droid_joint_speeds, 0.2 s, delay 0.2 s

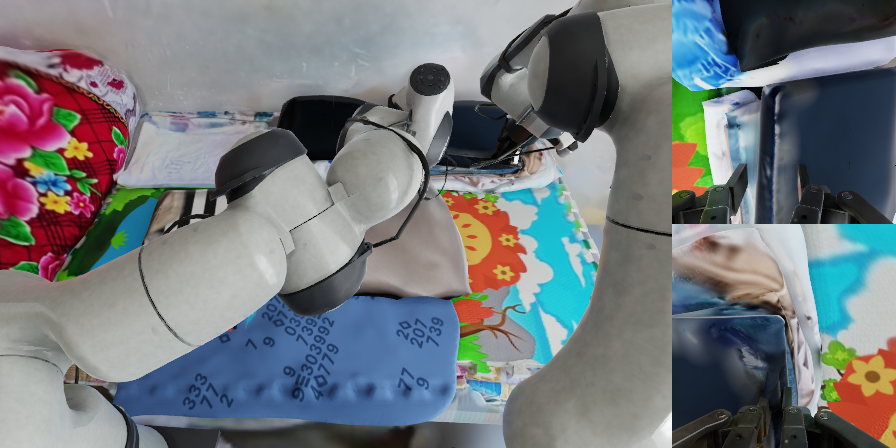R joints 6 34 -14 -105 41 150 53, 715 -373 102, 31 16 -94, -95 5 -30, 13. L joints -65 72 47 -63 -50 150 -103, 735 -205 108, 54 -17 -82, 83 -5 56, 45. Camera -141 -28 772, 68 4 -74, 6 -100 1

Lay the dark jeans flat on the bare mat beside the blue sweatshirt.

[0.00, 0.00, 0.00, 0.00, 0.00, 0.00, 0.00, 1.00, 0.03, 0.06, -0.01, 0.06, -0.01, 0.01, -0.02, 0.48]
